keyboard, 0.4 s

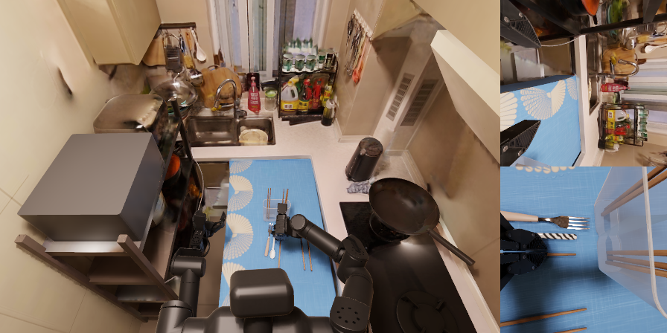R 123 1290 619, 2 98 21, 99 1 -13, 4. L -214 1116 694, 16 28 94, 99 -1 -17, 108. Camera 1306, -2 75 66, 100 3 0

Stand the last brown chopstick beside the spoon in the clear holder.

R> a2 r43 i4 x4
